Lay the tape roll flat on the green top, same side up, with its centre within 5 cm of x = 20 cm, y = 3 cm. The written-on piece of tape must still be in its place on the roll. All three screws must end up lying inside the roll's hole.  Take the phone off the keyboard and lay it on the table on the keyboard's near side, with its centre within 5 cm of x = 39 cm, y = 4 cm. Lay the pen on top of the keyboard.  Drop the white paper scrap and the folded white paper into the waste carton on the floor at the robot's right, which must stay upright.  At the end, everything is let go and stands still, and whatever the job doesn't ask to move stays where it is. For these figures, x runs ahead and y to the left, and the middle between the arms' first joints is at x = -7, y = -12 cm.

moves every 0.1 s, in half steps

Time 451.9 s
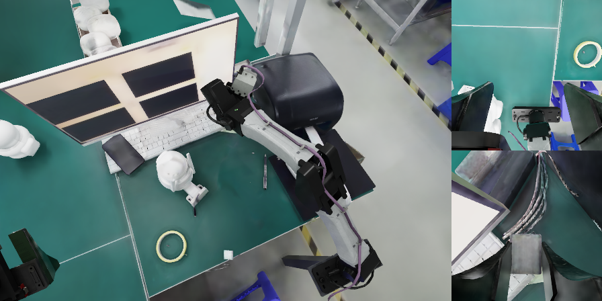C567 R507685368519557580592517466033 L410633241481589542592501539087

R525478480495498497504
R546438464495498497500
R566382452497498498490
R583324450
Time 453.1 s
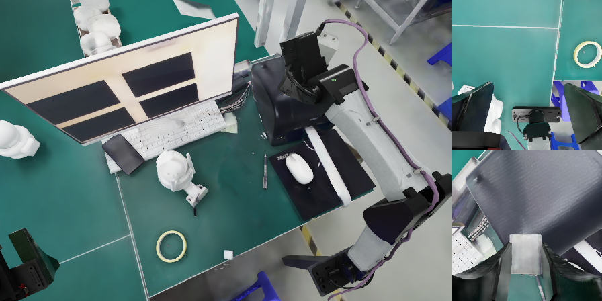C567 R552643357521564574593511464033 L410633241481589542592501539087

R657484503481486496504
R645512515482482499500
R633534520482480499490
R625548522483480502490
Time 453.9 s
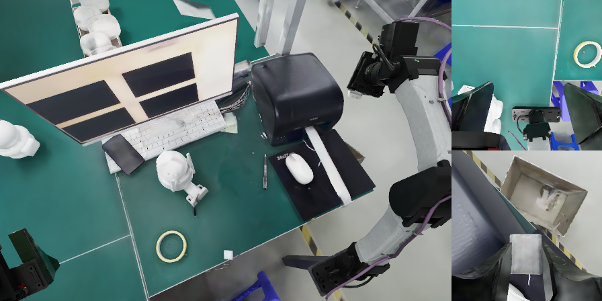C567 R602658364520579558594502465033 L410633241481589542592501539087

R612600526485480503504
R607600521487480502500
R602602518487482502490
R580584517492482502490
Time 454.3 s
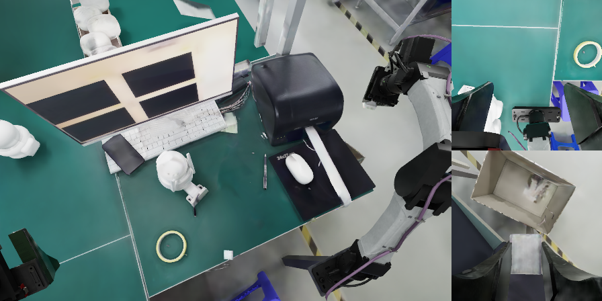C567 R621675365517586549595499468033 L410633241481589542592501539087

R560564515495484502504
R530526519503486499500
R511496522509488500490
R501482523512492500490
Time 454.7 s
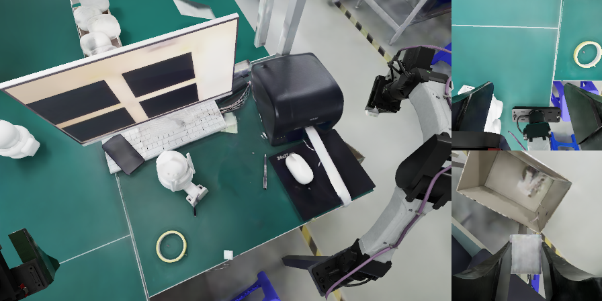C567 R627683364515588545596498472033 L410633241481589542592501539087

R500482521511494501504
R501484519509496500500
R500484516509496500490
R501490514507496499490
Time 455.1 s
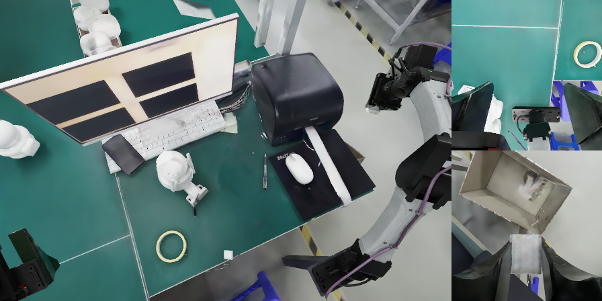C567 R627682366514587548596499474033 L410633241481589542592501539087

R501496507504498500504
R501496503
R502498501502500501490
hold
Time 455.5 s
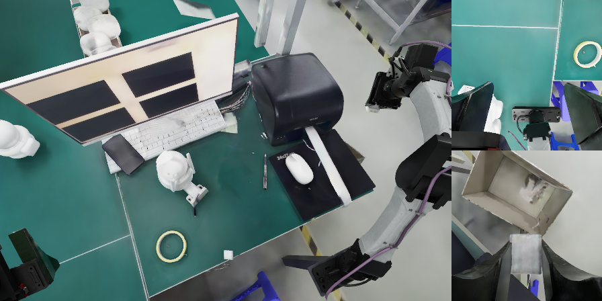C567 R627681367513586550597500475033 L410633241481589542592501539087

R501500498500500500504
hold
R502500497500502500490
hold
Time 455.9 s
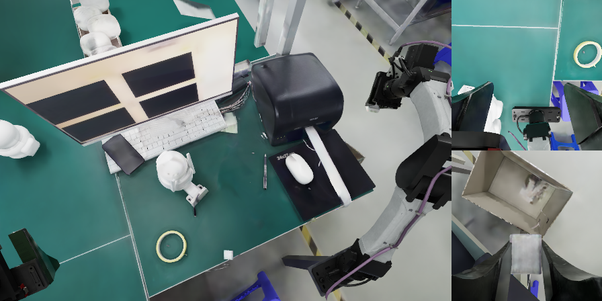C567 R627681367513586550597500475033 L410633241481589542592501539087

R502500497500502500504
R500500496
R500502496497500501490
R498500495
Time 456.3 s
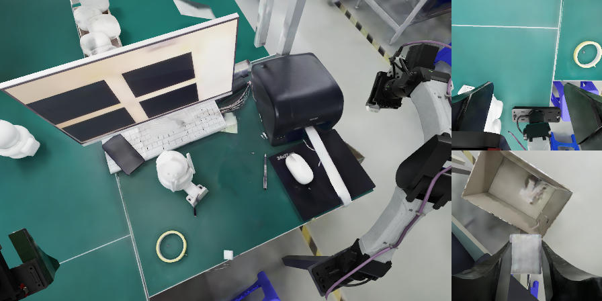C567 R627681367513586550597500475033 L410633241481589542592501539087

R500500496498500499536
R497500496497500501536
R497500496497500501526
R497500496
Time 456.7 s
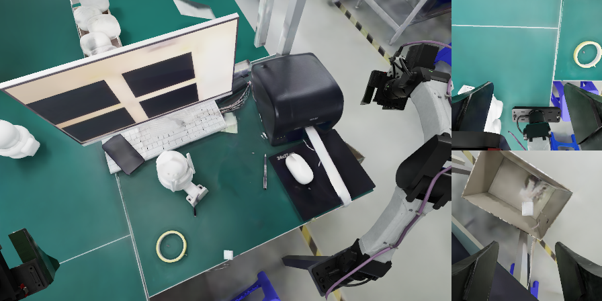C567 R627681367513586550597500475069 L410633241481589542592501539087

R499500497
R499500497
hold
R484494484501496498500
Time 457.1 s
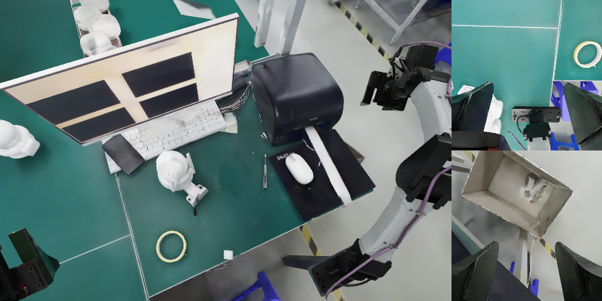C567 R627682367513586549597500475069 L410633241481589542592501539087

R469488469501490498500
R439478434505480496490
R413450417513470493490
R390426411524460490486
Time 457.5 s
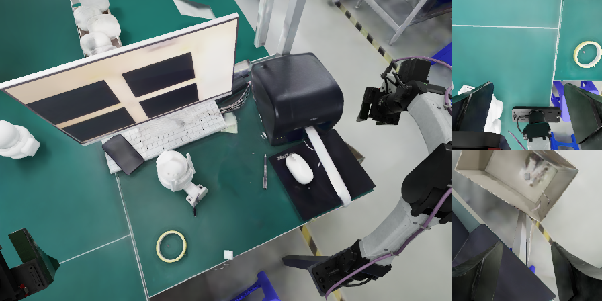C567 R619684352510590543598498481058 L410633241481589542592501539087

R379416421533454491492
R380428419537452491488
R385442415536450493493
R387456411537450495489
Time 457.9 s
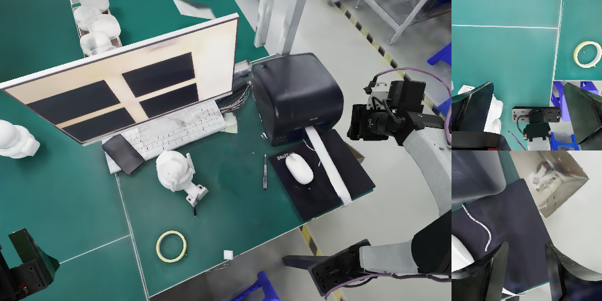C567 R601674334501583555600496504044 L410633241481589542592501539087

R386460413540450497493
R387476416543450501488
R387490416544450504492
R389522420545452509489
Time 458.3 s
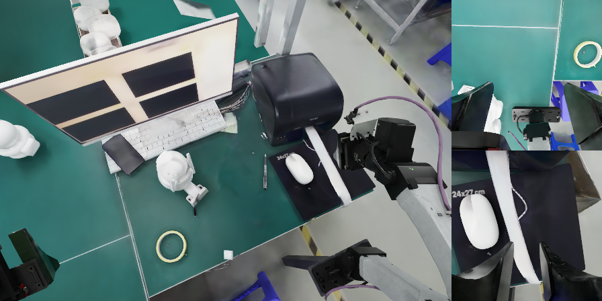C567 R584673315486573566596494527030 L410633241481589542592501539087

R392544423548452513494
R410566443541460514493
R428572464532468513500
R456558496521480512500
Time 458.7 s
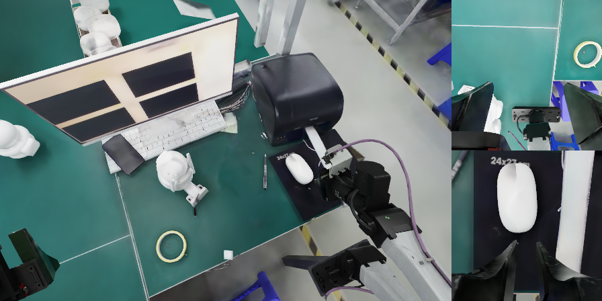C567 R573689301470566569590495544023 L410633241481589542592501539087

R473548512511488509500
R482516524514492508500
R482498524515494506500
R486492517513494505500
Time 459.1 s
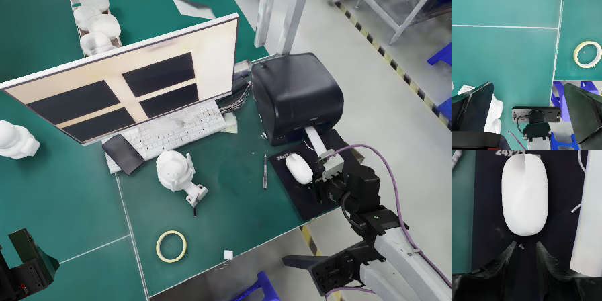C567 R571694302467566568588496547023 L410633241481589542592501539087

R488486514514494503500
R490490510511496504500
R490492510510496503500
R492492507510496503500
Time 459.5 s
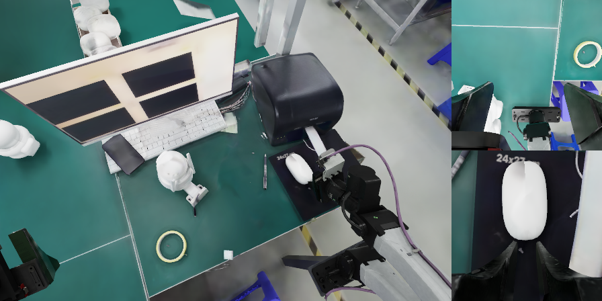C567 R571694303466563569588496547023 L410633241481589542592501539087

R494494506508498502500
R496496503
R496496503
R497496501
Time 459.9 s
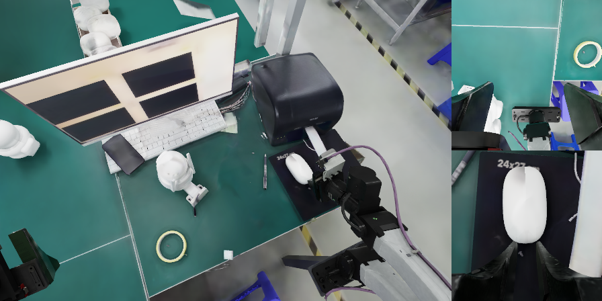C567 R570693304465561571588495547023 L410633241481589542592501539087

hold
hold
hold
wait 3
R503510495495490497500
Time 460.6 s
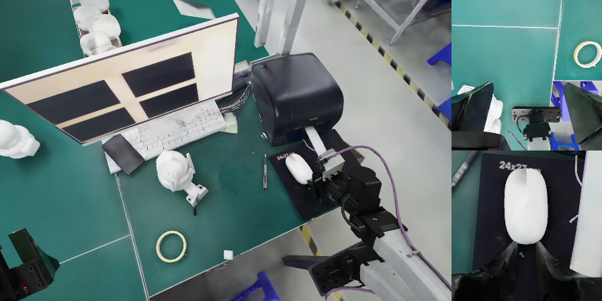C567 R570693304464561571588495548023 L410633241481589542592501539087

R500516491491480495500
R501530487486472492500
R501538482483468490500
R501534482483476493500
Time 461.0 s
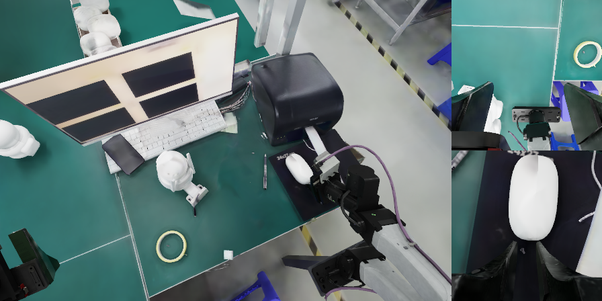C567 R570698302459566563581495558023 L410633241481589542592501539087

R499526486486482497500
R500518491488490498500
R502520492485494498500
R504520493485498498500
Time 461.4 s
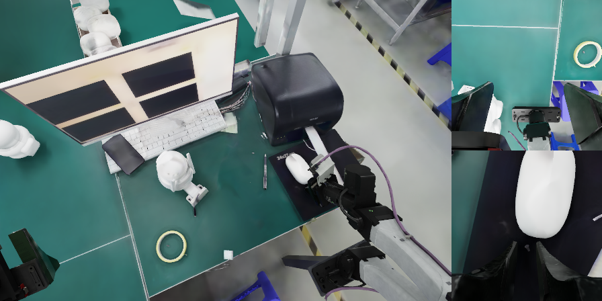C567 R569702300457570557578497563023 L410633241481589542592501539087

R504520493484500500500
R504512497488500500500
R504510497490500501500
R505508496491502500500
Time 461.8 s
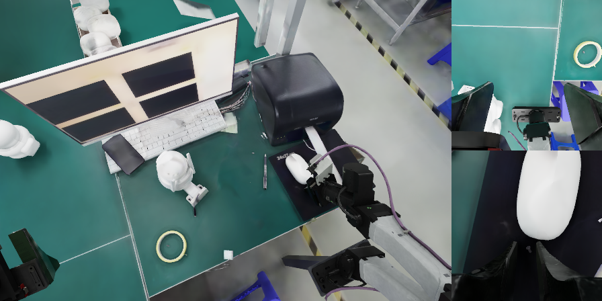C567 R569702300456571555577498564023 L410633241481589542592501539087

R507508495491502500500
R507508495491502500500
R507508495491502500500
R506508494492502498500
